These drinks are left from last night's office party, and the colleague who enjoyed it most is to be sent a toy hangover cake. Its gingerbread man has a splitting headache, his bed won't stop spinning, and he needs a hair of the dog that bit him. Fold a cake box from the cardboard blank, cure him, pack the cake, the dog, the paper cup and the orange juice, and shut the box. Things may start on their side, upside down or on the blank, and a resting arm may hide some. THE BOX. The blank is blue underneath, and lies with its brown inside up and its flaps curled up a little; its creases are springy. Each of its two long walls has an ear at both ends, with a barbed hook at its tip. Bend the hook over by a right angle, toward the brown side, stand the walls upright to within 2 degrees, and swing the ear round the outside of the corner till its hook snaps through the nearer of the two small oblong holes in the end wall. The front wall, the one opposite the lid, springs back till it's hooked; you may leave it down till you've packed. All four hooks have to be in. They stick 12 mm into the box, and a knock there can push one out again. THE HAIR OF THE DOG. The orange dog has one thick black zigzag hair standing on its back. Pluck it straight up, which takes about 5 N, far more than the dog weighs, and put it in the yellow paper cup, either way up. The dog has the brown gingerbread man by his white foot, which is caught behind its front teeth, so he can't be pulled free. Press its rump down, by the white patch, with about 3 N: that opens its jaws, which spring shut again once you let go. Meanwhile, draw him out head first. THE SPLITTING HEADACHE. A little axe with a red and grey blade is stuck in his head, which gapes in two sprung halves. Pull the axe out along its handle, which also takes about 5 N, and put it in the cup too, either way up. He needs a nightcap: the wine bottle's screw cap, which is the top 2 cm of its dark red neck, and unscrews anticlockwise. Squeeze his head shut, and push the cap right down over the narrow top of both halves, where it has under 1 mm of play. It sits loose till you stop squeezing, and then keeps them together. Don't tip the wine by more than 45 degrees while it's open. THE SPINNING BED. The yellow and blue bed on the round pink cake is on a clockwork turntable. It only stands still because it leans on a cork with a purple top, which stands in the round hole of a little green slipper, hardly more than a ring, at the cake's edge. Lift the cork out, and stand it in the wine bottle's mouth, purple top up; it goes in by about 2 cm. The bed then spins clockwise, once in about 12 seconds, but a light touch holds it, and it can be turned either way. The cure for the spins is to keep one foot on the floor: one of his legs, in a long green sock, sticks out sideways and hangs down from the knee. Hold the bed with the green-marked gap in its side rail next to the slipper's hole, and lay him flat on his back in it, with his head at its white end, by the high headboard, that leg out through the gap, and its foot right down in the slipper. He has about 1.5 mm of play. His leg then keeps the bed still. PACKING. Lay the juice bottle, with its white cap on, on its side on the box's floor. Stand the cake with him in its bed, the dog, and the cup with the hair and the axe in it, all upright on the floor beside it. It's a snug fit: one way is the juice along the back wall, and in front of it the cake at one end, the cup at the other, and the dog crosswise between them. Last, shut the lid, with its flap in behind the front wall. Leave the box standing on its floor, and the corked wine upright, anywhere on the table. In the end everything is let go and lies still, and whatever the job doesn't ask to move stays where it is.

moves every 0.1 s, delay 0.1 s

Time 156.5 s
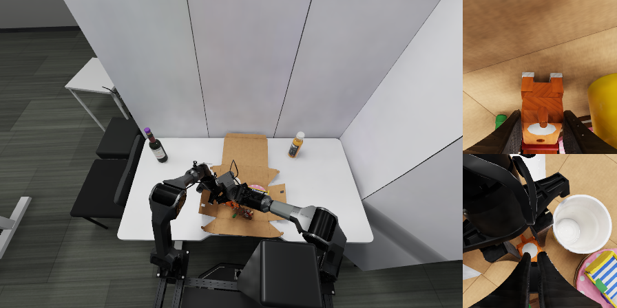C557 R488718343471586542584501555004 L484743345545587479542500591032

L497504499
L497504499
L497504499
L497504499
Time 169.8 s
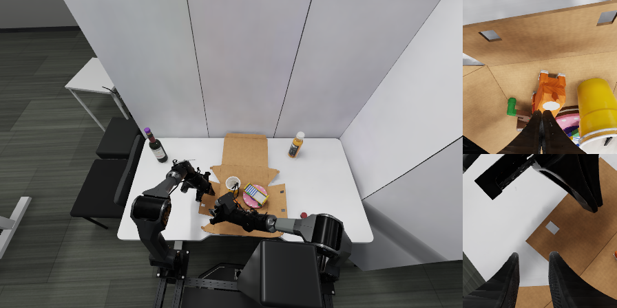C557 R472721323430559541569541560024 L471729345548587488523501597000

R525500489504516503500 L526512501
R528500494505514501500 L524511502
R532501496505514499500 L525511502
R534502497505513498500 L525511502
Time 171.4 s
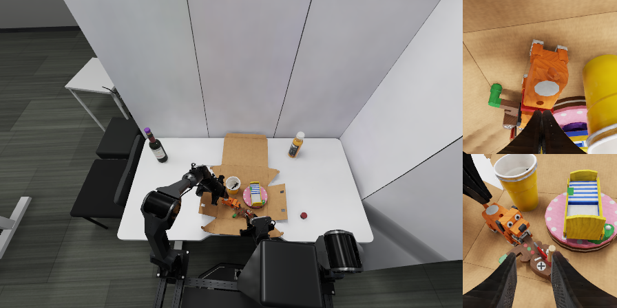C557 R513727318471550581596519522027 L486734343547588489521501598000

R507508498501501499500 L500501504
R505507498501501499500 L500501504
R506507498502501498500 L501501504
R506507499 L501501504
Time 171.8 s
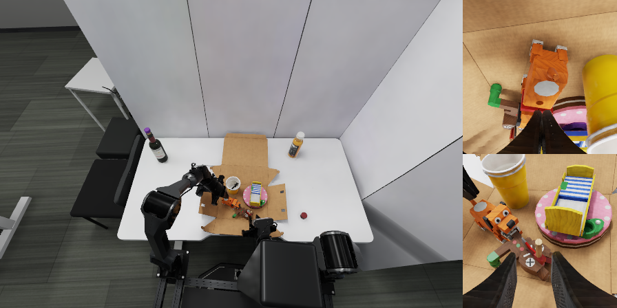C557 R516729318474550583596517520027 L486734343547588489521501598000

R504505499 L500501504
R502503499 L500501504
R499501498 L501501504
R498501498 L501501504
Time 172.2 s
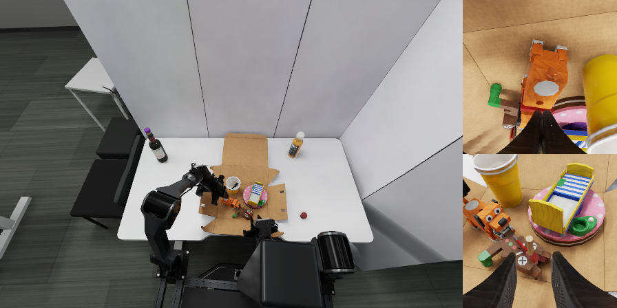C557 R518731318476550583597516518027 L486734343547588489521501598000

R498501498 L500501504
R498501498 L500501504
R498501498 L500501504
R498501498 L501501504
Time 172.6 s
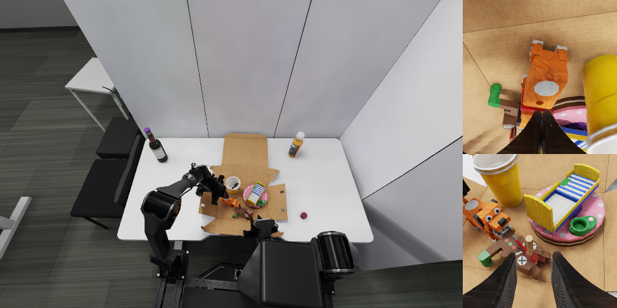C557 R518731318476550583597516518027 L486734343547588489521501598000

R499500498 L501501504
R499500499 L500501504
L500501503
R498500499 L500501503
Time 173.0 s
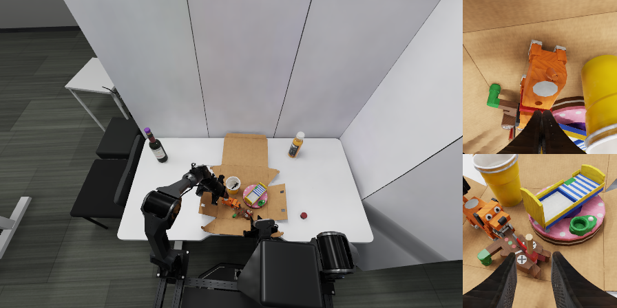C557 R518731317476550583597516519027 L486735344547588489521501598000

R498500499 L500500503
R498500499 L500500503
R498500499 L500501503
R498500499 L500501503
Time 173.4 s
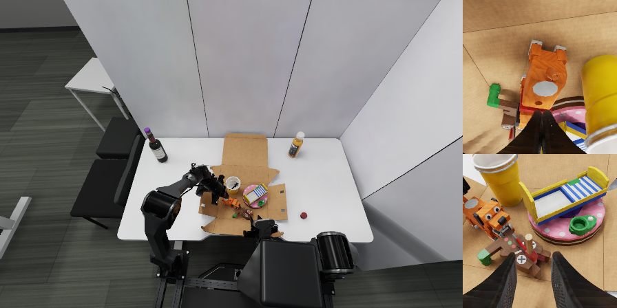C557 R518731317476550583597516519027 L486735344547588489521501598000

R498500499 L500501503
L500501503
L500501503
L500500503
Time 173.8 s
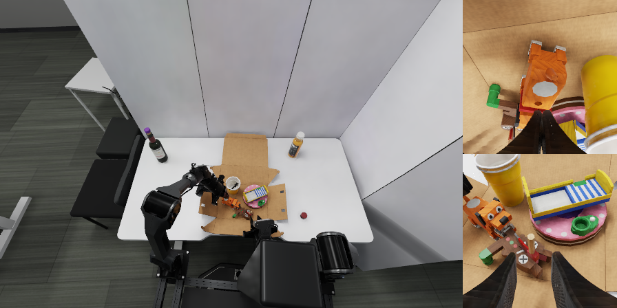C557 R517731317475549583597516520027 L486735344547588489521501598000

hold
hold
hold
hold
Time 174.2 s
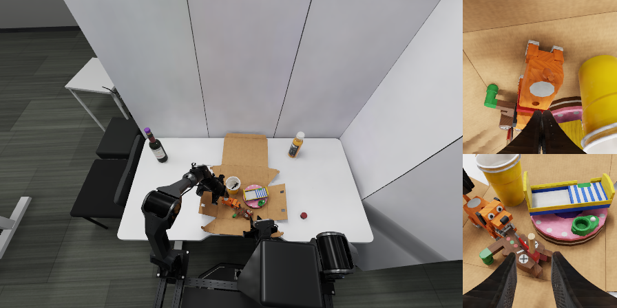C557 R517731317475549583597516520027 L486735344547588490521500598000

hold
hold
hold
hold
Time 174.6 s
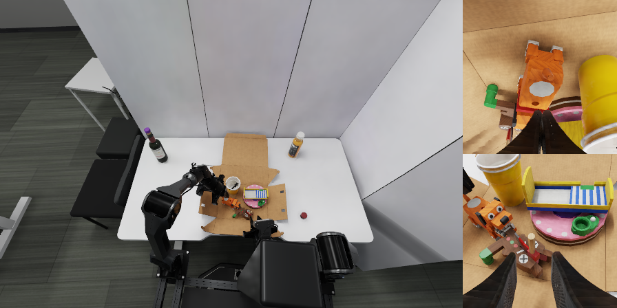C557 R517731317475549583597516520027 L486735344547588490521500598000

hold
hold
hold
hold
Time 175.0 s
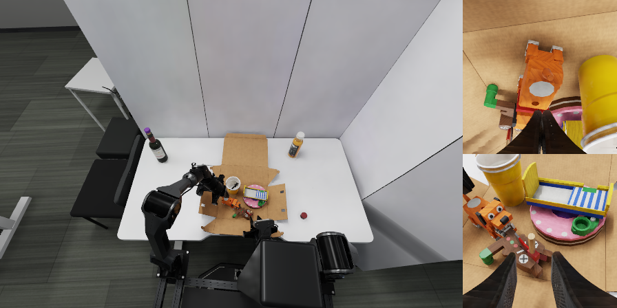C557 R517731317475549583597516520027 L486735344547588490521500598000

hold
hold
hold
hold
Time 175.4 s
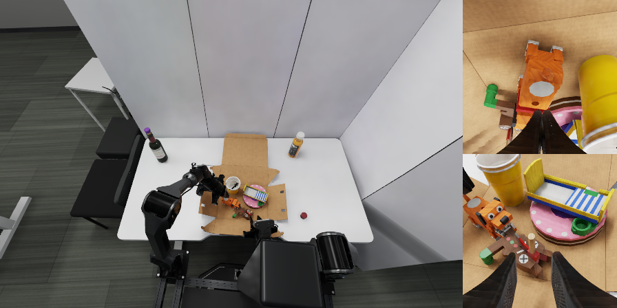C557 R517731317475549583597516520027 L486735344547588490521500598000

hold
hold
hold
hold
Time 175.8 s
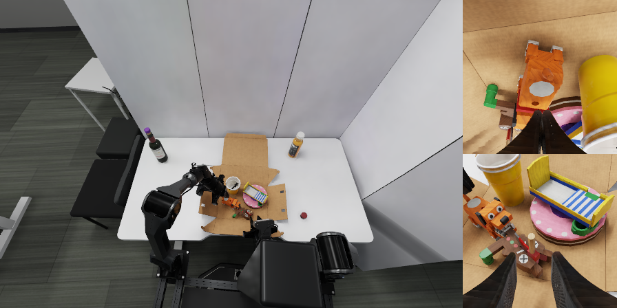C557 R517731317475549583597516520027 L486735344547588490521500598000

hold
hold
hold
hold
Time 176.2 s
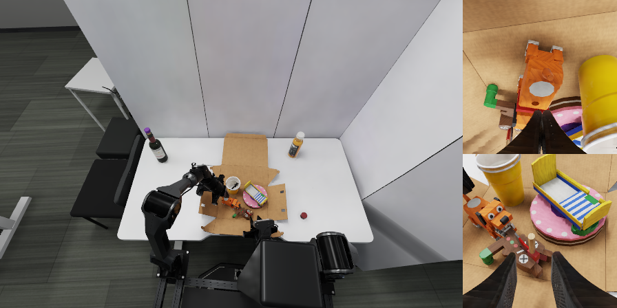C557 R517731317475549583597516520027 L486735344547588490521500598000

hold
hold
hold
hold
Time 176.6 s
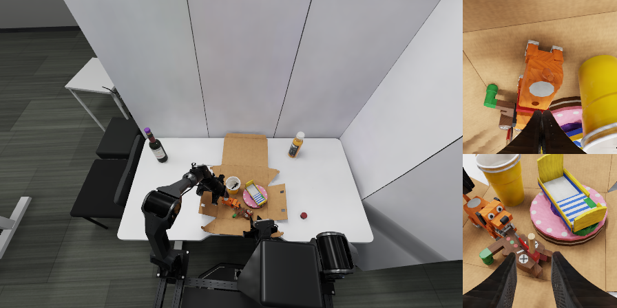C557 R517731317475549583597516520027 L486735344547588490521500598000

hold
hold
hold
hold
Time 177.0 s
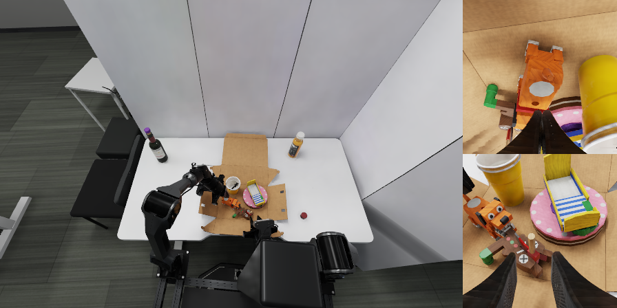C557 R517731317475549583597516520027 L486735344547588490521500598000

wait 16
R498503506 L500504500500500500490
R495507512 L500509501
R493510517 L500512501
R491511518 L500514500
R488511518499500502500 L499510499
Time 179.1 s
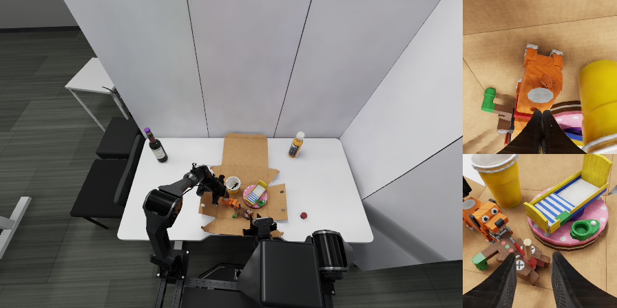C557 R517733320476549584597514520027 L486736345547588490520501598000

R487511518499499503500 L499506497
R490507512499499503500 L499503496
R492503506 L499502496
R494500502 L499502495
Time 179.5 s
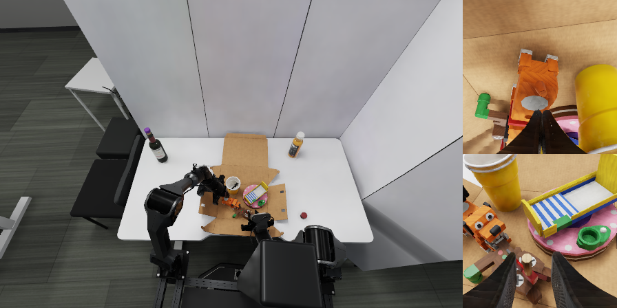C557 R515737325475548584597515521027 L487738346547588491520500598000

R495500501 L499502496
R496500501499501501473 L499502496
R496500501499501501473 L500502497
R496499501499500502485 L500502497
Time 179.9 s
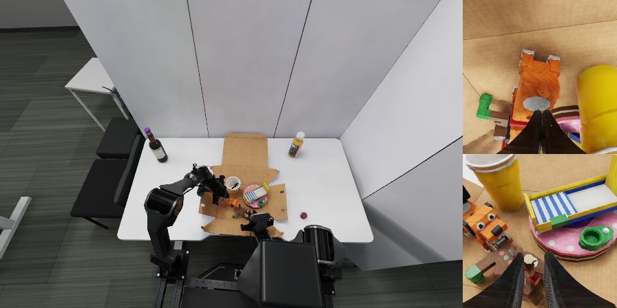C557 R515737326474548584597515521015 L486739345547588491520500598000

R497500501499500501494 L500501497
R497500501499501501494 L499501497
R497500501499501501494 L499501498
R497500501 L497505499
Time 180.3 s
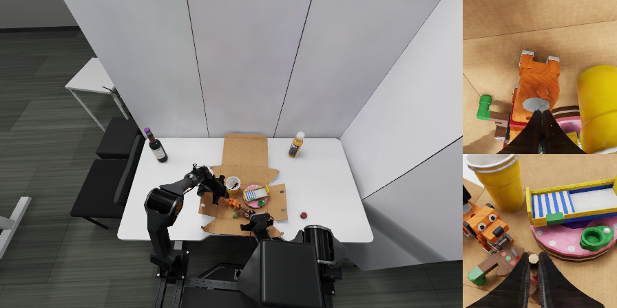C557 R515737326474548584597515521006 L486739345547588490520500598000

R497500501 L495509500
R497500501 L493513501
R497500501 L493516500
R498500501 L494518500
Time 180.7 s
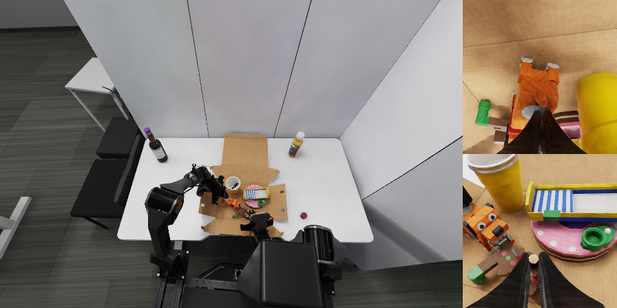C557 R514737326474548584597516521006 L485740346547587490520500598000

L494521499
L495523499
L495523499
L496518498
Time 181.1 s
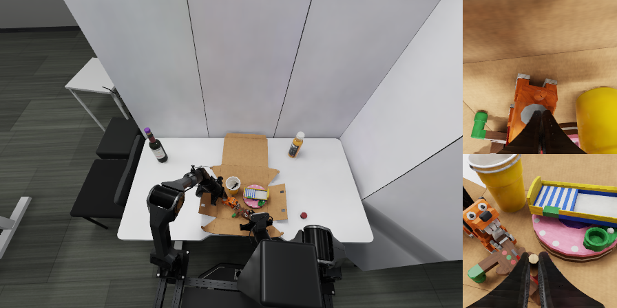C557 R514737326474548583596516521006 L484744347548587490520500598000

L496515496
R504499499 L497515495
R507499497 L497514494
R510498496 L497514494498501502500
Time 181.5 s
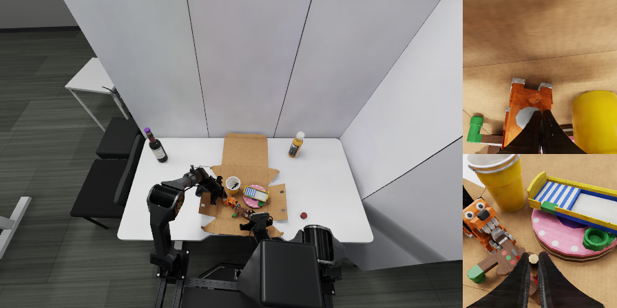C557 R514737326474549583597516520006 L484745348549587491520499598000

R509498496 L497514494498501502500
R510498496 L497514494498501502500
R509498495 L498514493498501502500
R510497495 L498514494498500502500
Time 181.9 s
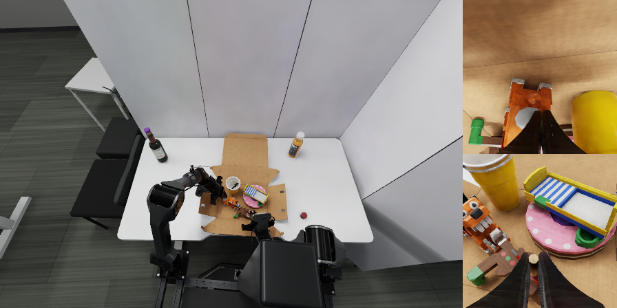C557 R516737325475549583597516519006 L484745348550586491520498598000

R511497495 L497514493498500502500
R509497496 L497514493498500502500
R506497498 L497514493498501503500
R504497499 L497514493497501503500
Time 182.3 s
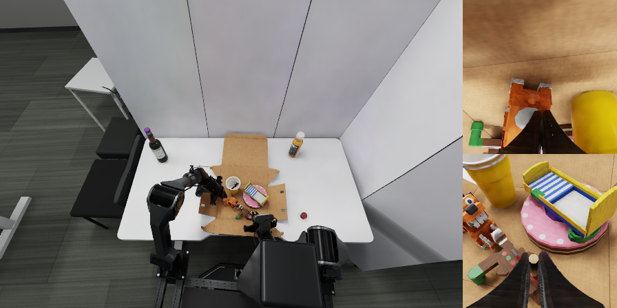C557 R518737324475550583597517519006 L484745348550586491520498598000

R503497499 L497514493497501503500
R503497499 L498514493498501503500
R503497499 L498514493498501503500
R503497499 L498514493498501503500
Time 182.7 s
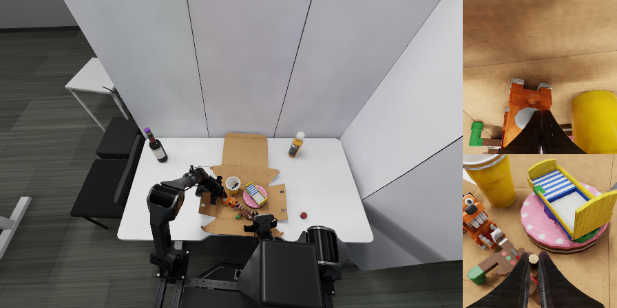C557 R518737324475550583597517519006 L484745348550586491520498598000

R503497499 L497514493498501503500
R503498499 L497514493498501503500
R502498500 L498514493498501503500
L498514493498501503500
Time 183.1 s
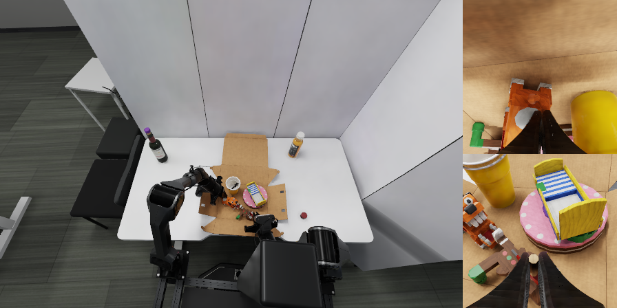C557 R519736324475549583597517519006 L484745348550586491520498598000

L497514493498501503500
L497514493498501503500
L498514493498501503500
L498514493498501503500
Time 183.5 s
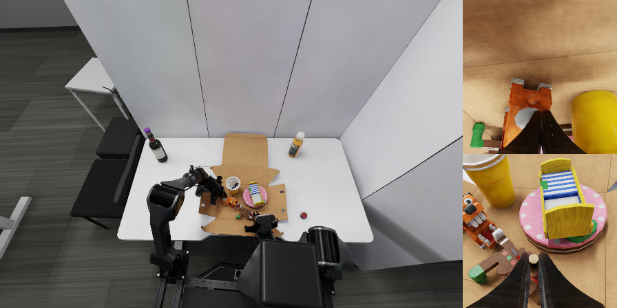C557 R519736324475549583597517519006 L484745348550586491520498598000

L497514493498501503500
L497514493498501503500
L498514493498501503500
L498514493498501503500
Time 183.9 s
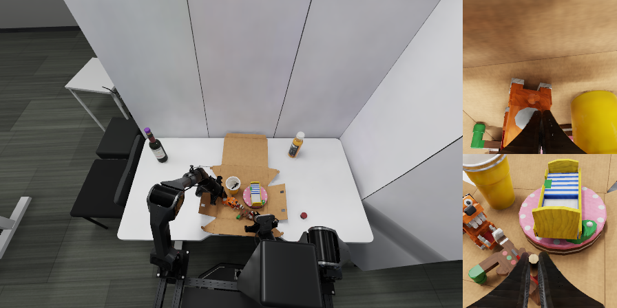C557 R519736324475549584597517519006 L484745348550586491520498598000

L497514493498501503500
L497514493498501503500
L498514493498501503500
L498514493498501503500
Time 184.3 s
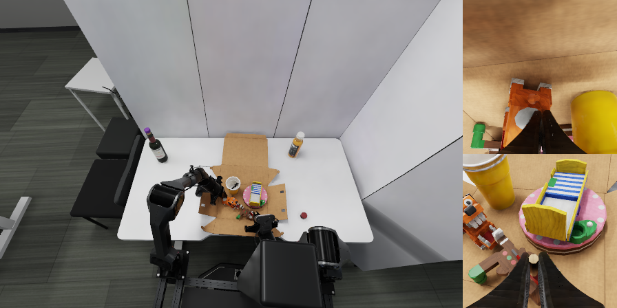C557 R519736324475549584597517519006 L484745348550586491520498598000

L497514493498501503500
L497514493498501503500
L498514493498501503500
L497514493498501503500
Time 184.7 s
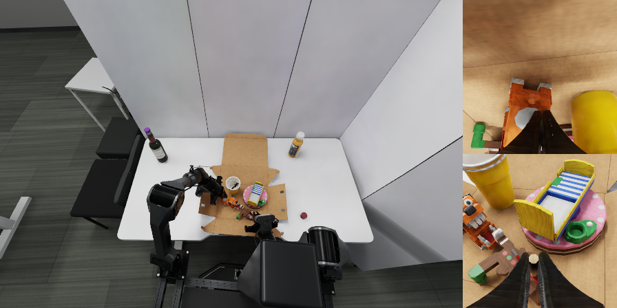C557 R519736324475549584597517519006 L484745348550586491520498598000

L497514493498501503500
L498514493498501503500
L497514493498501503500
L497514493498501503500
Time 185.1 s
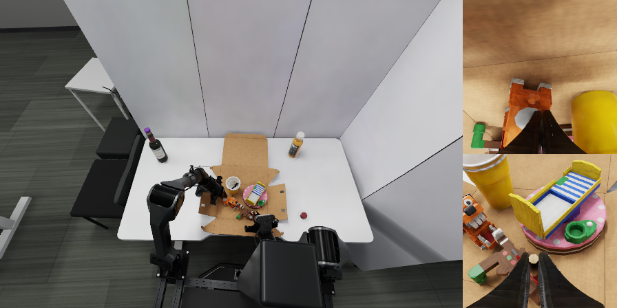C557 R519736324475549584597517519006 L484745348550586491520498598000

L497514493498501503500
L498514493498501503500
L498514493498501503500
L497514493498501503500
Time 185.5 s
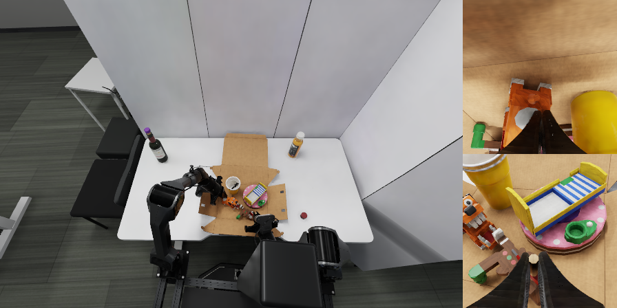C557 R519736324475549584597517519006 L484745348550586491520498598000

L497514493498501503500
L498514493498501503500
L498514493498501503500
L497514493498501503500
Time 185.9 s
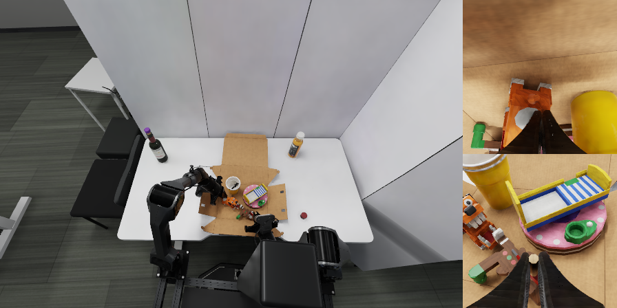C557 R519736324475549584597517519006 L484745348550586491520498598000

L497514493498501503500
L498514493498501503500
L498514493498501503500
L497514493498501503500
L497514493498501503500
L498514493498501503500
L497514493498501503500
L497514493498501503500
L498514493498501503500
L497514493498501503500
L497514493498501503500
L498514493498501503500
L497514493498501503500
L497514493498501503500
L497514493498501503500
L498514493498501503500
L498514493498501503500
L497514493498501503500
L497514493498501503500
L497514493498501503500
L498514493498501503500
L498514493498501503500
L497514493498501503500
L497514493498501503500
L498514493498501503500
R503489497 L497514493498501503500
R506478495 L498514493498501503500
R504471492499498500495 L498503493498501503500
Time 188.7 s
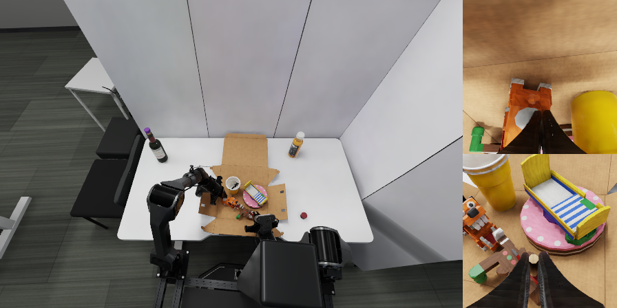C557 R519735324474548584597517520006 L484745348550586491520498598000

R502471491498496500495 L498492493498501503500
R489480489496491503495 L499482492498501502500
R477488489495487506495 L500472493
R472494489494486507495 L498464493498503501500
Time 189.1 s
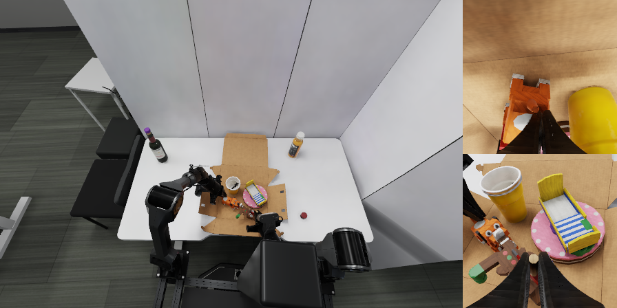C557 R518724321468548582595521524006 L483742348549587492518498598000

R471494489495485507495 L493460495498503502500
R472493490495486507495 L491455498
R480495493497491505495 L493466499
R477492491496489506495 L486471504506503504514
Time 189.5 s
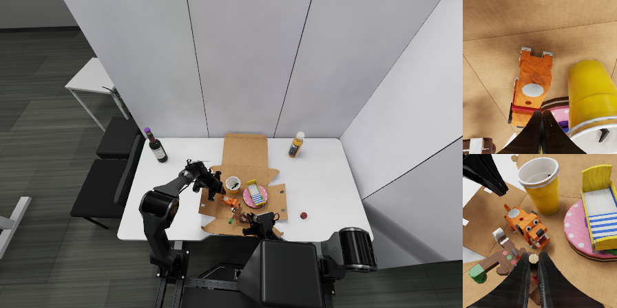C557 R511723318453549574588529537006 L482730348547587490521500598000

R472487488495486508495 L479472508512505508506
R467483483494481509495 L476477512518507512500
R465481480494479509495 L475483514520507513500
R469481477495477506495 L477489516521508514506
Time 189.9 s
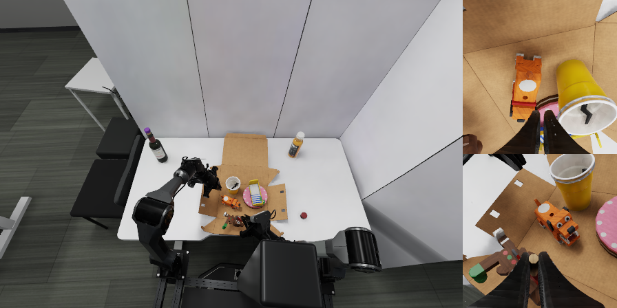C557 R504720314439548563580538548006 L476723350540592499526490596003

R473481475495476504495 L478493517521508514507
R482484476497475498495 L481494516521510514507
R490487478499475494495 L482494517521511514500
R503491487502479488495 L484493517521512514505
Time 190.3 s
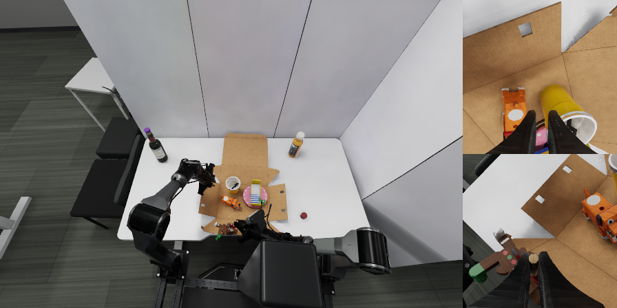C557 R496715307424549543564543564006 L470721356528595517536474590010

R514495495505482484495 L485492518521513515500
R522496506509488483495 L488491518520515514505
R526496514511493483495 L490491518520515514500
R527493521512497485495 L494491518519516514505
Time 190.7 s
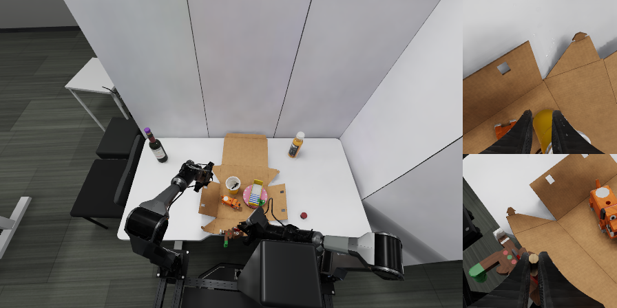C557 R502714305426560531557531576006 L465720362518593533551462577016

R526491524513501486495 L496491517519517513500
R526490526513504488495 L500490516519518513505
R526490530513507488495 L503490515518519512500
R527489533513508489495 L507489514518520512505
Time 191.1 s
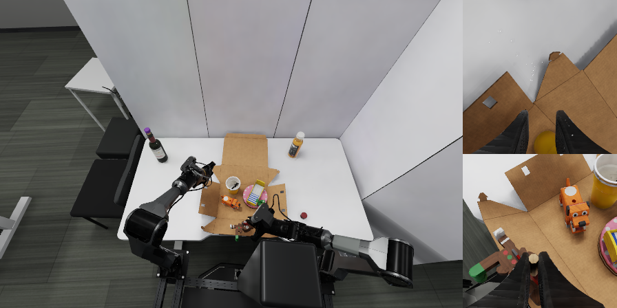C557 R511713311435566537558513580006 L464719367513587548568457560022

R526489533513508489495 L510489513517521511500
R526490532512508490495 L513489510517522511505
R526490533512509490495 L516489508516522510500
R518491524508507493495 L519488505516523509506
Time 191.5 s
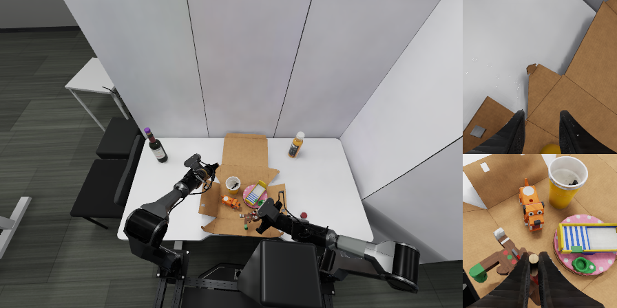C557 R519711320446568550564495576006 L466717371515579559582457537027

R510492515505504496495 L522487504516523509500
R504493508503502499495 L524485501516524508505
R501494506 L526484498516524507500
R501494506 L527483494515524506505
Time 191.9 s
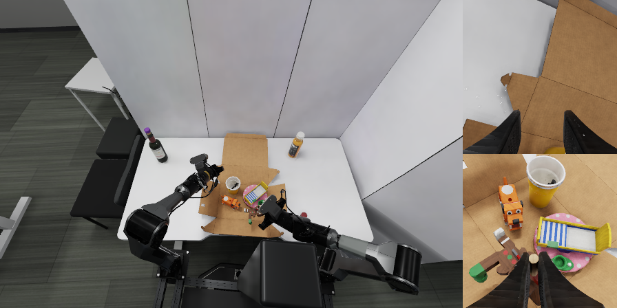C557 R523710323451568554567489574006 L472715372523572566592461510034

R501495506 L529483492515524506500
R501495505 L530483489514525505505
R501495505 L530483486514525505500
R500495505 L531483482514525504500
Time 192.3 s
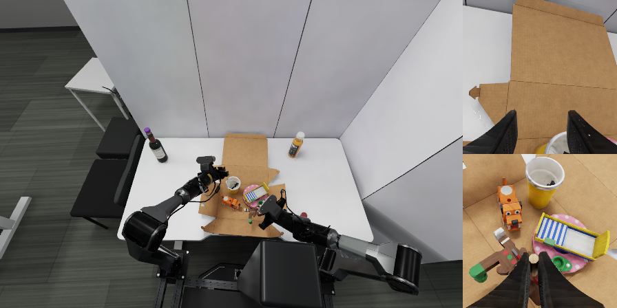C557 R523710323451568555567489574006 L480711370536564568593467482040

R501495505 L531484479513525504500
R501495505 L531486476511525503506
R500495505 L531487473511525503506
R500495505 L530489469510526503506
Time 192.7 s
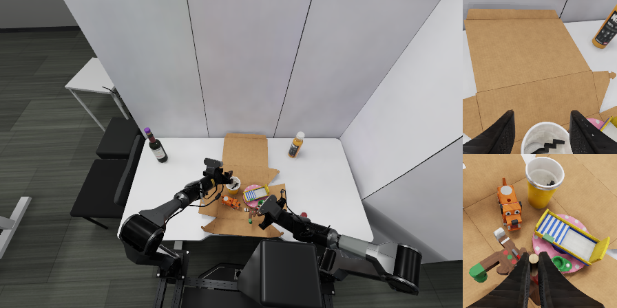C557 R523710323451568555567489574006 L489708364551557564586475455045

R500495505 L529490466510526502500
R500495505 L527492464509526503500
R500495504 L526494461509527503500
R500495505 L524495458508527503506
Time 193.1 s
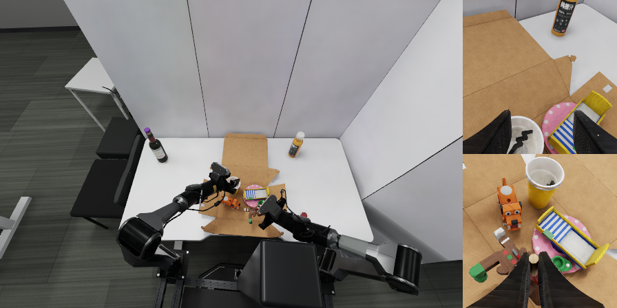C557 R523710323451568555567489574006 L497706355565553554571482432049

R500495505 L523497455508527503506
R500495505 L520498453507527503506
R500495505 L518499452507527503500
R500495505 L514501451506527503505
